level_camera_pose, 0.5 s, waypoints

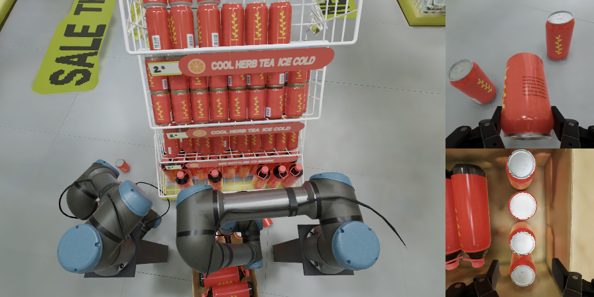R 25 1351 135, 0 100 0, -11 0 99, 74. L -602 1456 360, -58 69 44, 74 21 64, 65. Camera 1564, 0 91 42, 100 0 0
R506838284500600500489500599074 L349864340442569544574521564065

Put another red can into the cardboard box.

R525838288507599492444511582087 L360848334462590520585526546045
